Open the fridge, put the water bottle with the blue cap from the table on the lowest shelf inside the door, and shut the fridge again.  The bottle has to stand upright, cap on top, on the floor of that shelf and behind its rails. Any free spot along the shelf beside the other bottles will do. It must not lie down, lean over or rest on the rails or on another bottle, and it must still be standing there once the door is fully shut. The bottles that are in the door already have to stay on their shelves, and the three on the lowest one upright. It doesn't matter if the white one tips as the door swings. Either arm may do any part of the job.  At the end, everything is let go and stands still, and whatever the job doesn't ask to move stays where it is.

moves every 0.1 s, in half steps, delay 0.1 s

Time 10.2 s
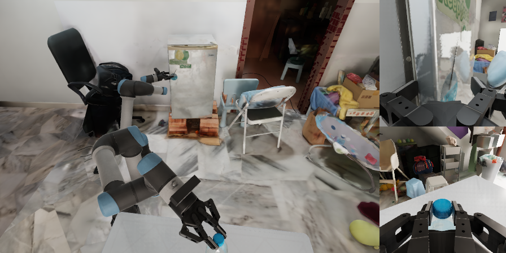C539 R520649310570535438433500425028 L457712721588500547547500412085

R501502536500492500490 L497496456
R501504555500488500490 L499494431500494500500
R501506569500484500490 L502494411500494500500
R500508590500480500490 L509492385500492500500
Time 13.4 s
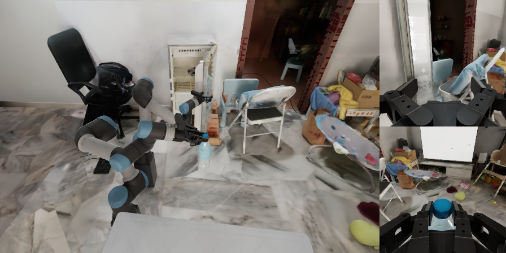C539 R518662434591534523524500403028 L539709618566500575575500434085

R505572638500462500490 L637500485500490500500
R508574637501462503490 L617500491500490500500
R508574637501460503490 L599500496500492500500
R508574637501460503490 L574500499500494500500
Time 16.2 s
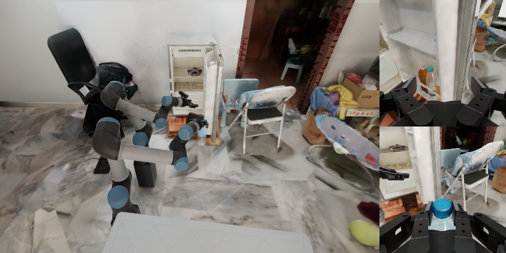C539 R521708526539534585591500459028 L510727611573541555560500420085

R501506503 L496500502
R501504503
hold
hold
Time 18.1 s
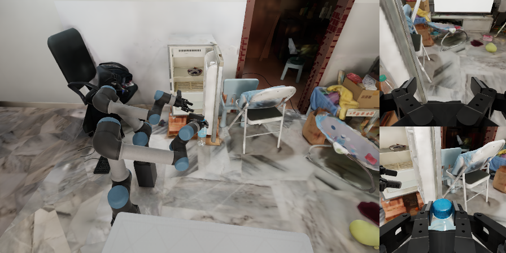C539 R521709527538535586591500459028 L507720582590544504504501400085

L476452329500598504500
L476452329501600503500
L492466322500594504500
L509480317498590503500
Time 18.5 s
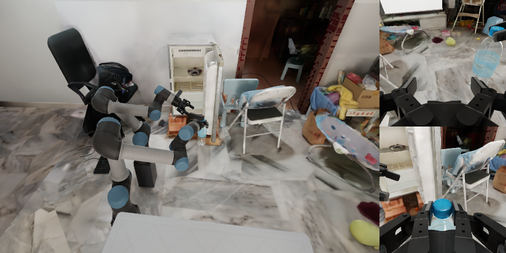C539 R521709527538535586591500459028 L504716563584546472468501405085

L541510330499568502500
L569536345499548502500
L581548372500528500500
L583554394500514500500
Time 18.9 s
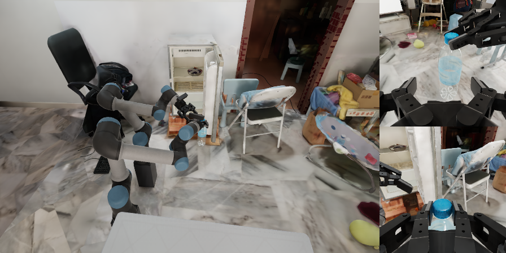C539 R521709527538535586591500459028 L508716540568547444437500423085

L579552413500508500500
L573550426
L561544441
L549538453
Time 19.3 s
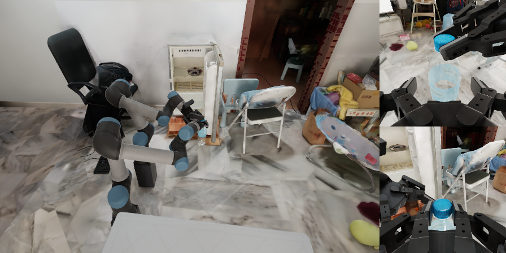C539 R521708527538535586591500459028 L518722529566547441433500426085

L535526468
L523516479
L512508489500500500460
L507504493500500500460
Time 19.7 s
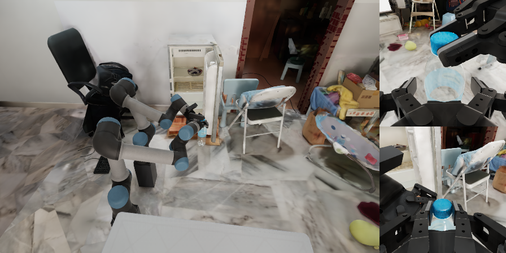C539 R521708527538535586591500459028 L522725525566547441433500426085

L505500496500500500460
hold
L501500498500500500460
L500498500500500500460
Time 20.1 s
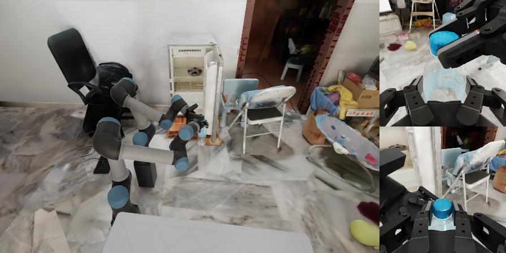C539 R521708527538535586591500459028 L523726524565547441433500426060

L499498502500500500460
L499498502500500500460
L499498502500500500460
hold
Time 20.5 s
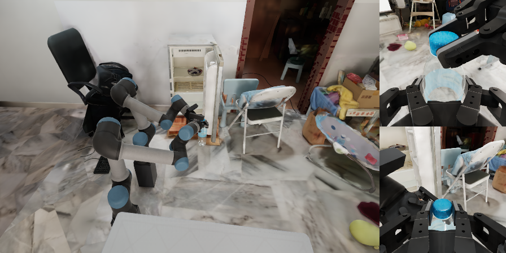C539 R522708527538535586591500459028 L523726524565547441433500426058

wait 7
R499500502500500500517
R499500502500500500517
R500500500500500500517
R500500500502500501517
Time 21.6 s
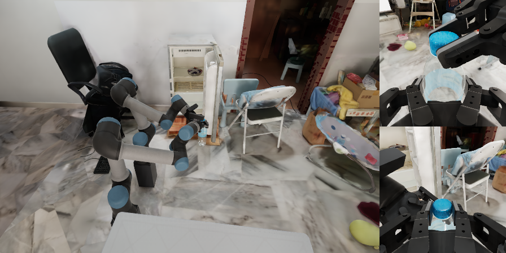C539 R522708527538535586591500459031 L523726524565547441433500426058

R500500500502500501512
R499502502
R500502500
hold
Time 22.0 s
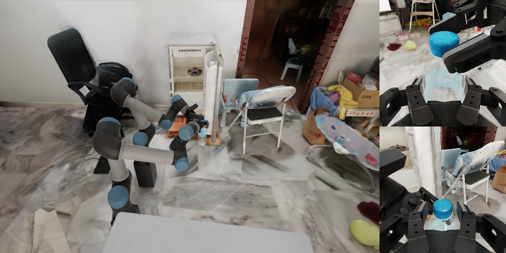C539 R521708527538534586591500459045 L523726524565547441433500426057

R500504500
R500506500
R500506500
R501504498
R498500492500500500505
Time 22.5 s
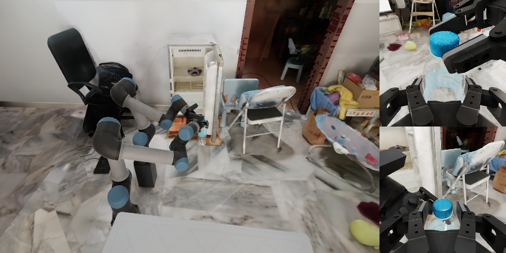C539 R521708527538534586591500459045 L523726524565547441433500426057

R494496484498500499505
R484486462498500499520
R474476443498500499520
R459462403501502498536 L498502511500498500490
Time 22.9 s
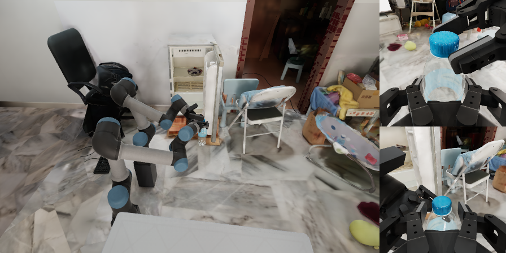C539 R521708525538535586591501459049 L523726524565547441433500426057

R445454370501506498536 L495504518
R437454337501516498522 L487506546498492499490
R433458314501524498520 L478510572498490496490
R433464304499530497507 L466516611496484495490
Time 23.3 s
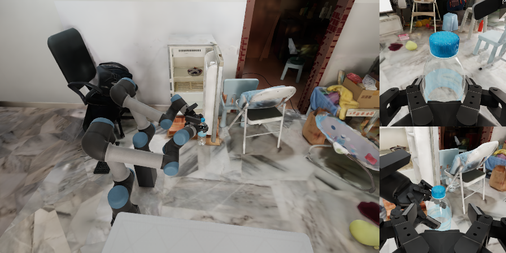C539 R516704510541534585590501457082 L522726527566547442434500425057

R432470301498534499500 L455520642495480492490
R439476319498534499500 L447524670495476492490
R445480340500532500500 L440526689495472492490
R457484378501524498500 L436528699495472490490
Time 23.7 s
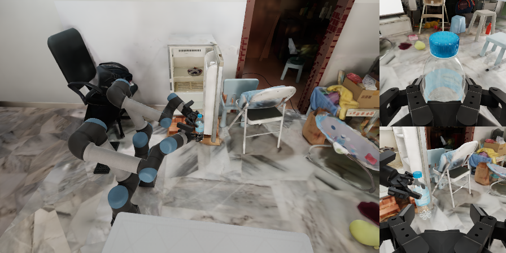C539 R508700486551535578584500445085 L518727542572544446440501420057

R466488408501518498500 L433528704495470490490
R477492443501512498500 L433530706495470490490
R485494467498506499500 L432530708494470491490
R491496485 L437532711494470491490
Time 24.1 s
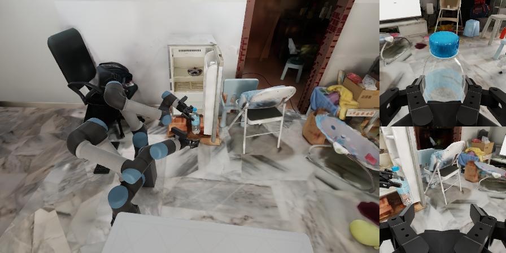C539 R504699474558534574579501438085 L511730564579540453449501414057

R494496494 L441532713494470491490
R497496498 L450532714493470489490
R498494499 L456532716493470489490
R498494499 L465534719494470487490
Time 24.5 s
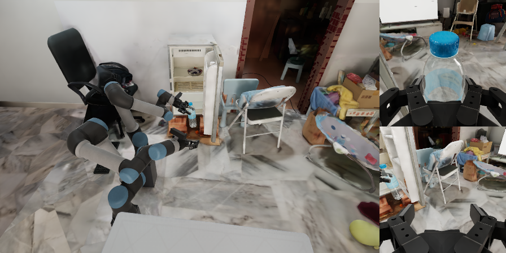C539 R503699473559534573578501437085 L504734592587535464461501408057

R498494499 L473536719494470487490
L483536721494472487490
L490538721492472486490
L502540721494472484490
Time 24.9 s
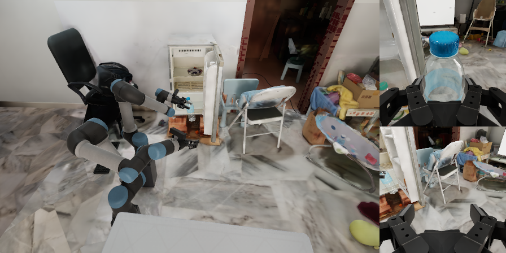C539 R503698472559535573578500437085 L501737619592529474473500404057

L510542719494472484490
L520544719494472484490
L527544719492472483490
L533544717492472483490
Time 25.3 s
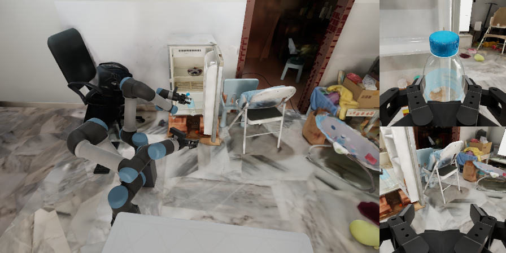C539 R503698472559535573578500437085 L501741642596523483483499401057

L536546717492472483490
L536546712492474483490
L537546708494474484490
L533540684492478486490
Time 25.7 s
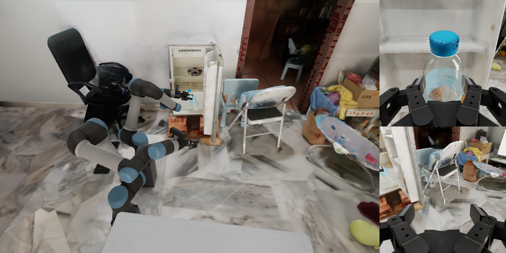C539 R503698472559535573578500437085 L506746671599515495496497400057

L529538663494480487490
L522530625495484490490
L516524595495488492490
L511518561498492496490
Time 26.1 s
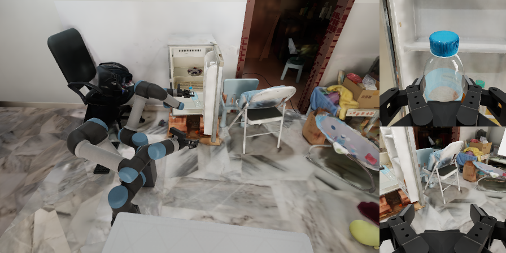C539 R503698472559535573578500437085 L510749689600509503503495400057

L505514536498494499490
L503512521
L501510513
L500508507
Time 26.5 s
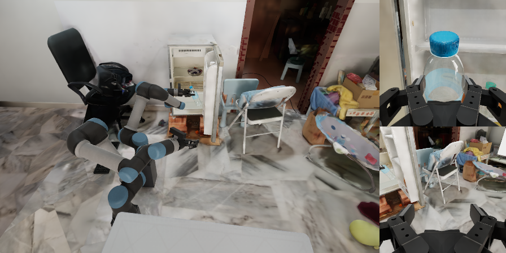C539 R503698472559535573578500437085 L511750696600508506506494400057

L500508504
L500508504
L499506502
hold
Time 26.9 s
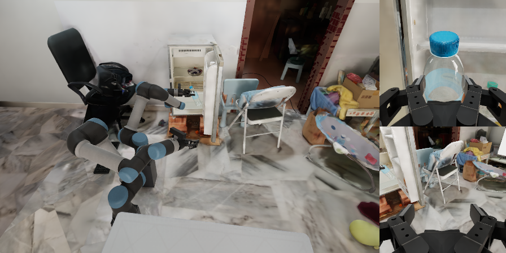C539 R503698472559535573578500437085 L511751697599508506507494400057

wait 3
L508500498
L517502499499500497490
L540506500
L563510502499500494490
L589516502499500494490
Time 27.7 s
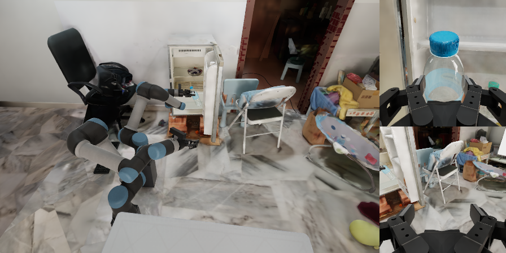C539 R503698472559535573578500437085 L513752697599508507507493401057

L608520502498500492490
L612526502499500494490
L609532500499502497490
L598542498500502504490
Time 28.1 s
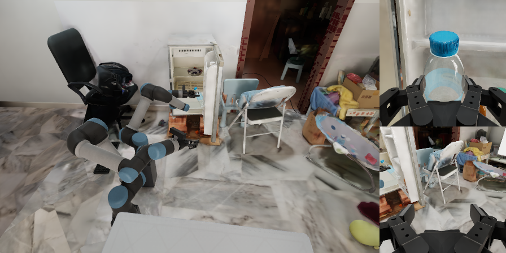C539 R503698472559535573578500437085 L522754698600505507507492401057

L588550496501502510490
L576556496501502517490
L567560495502502523490
L558552494502502527490
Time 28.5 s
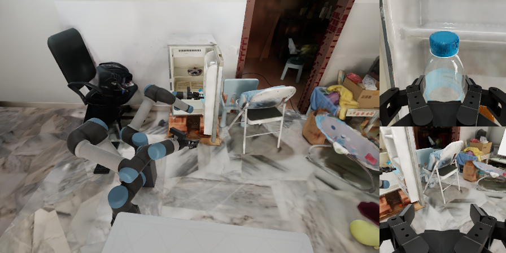C539 R503698472559535573578500437085 L534760698599509506507492401057

L551542494502502530490
L546530494501502532490
L544518495502502534490
L541514495501502536490
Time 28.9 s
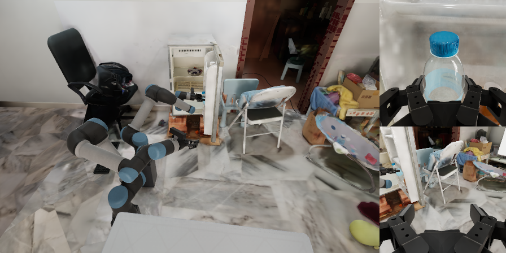C539 R503698472559535573578500437085 L541767698598521506508493401057

L539510494503504537490
L539516494503504537490
L540524492503504537490
L533548493502502530490
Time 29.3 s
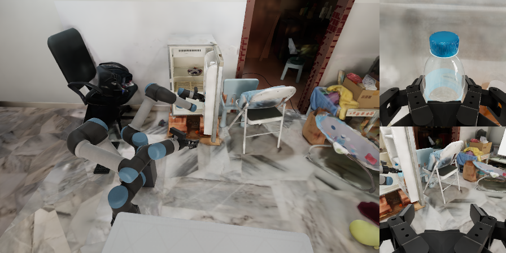C539 R503698472559535573578500437085 L545770698594534505508494400057

L526570493502502523490
L517578492501502513490
L511584493502502508490
L507580493
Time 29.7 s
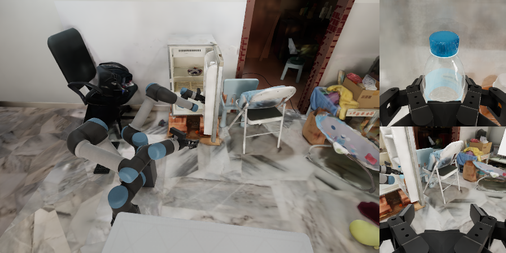C539 R503698472559535573578500437085 L548778697589546505507496400057

L506576494
L503564495
L503552495
L503536495
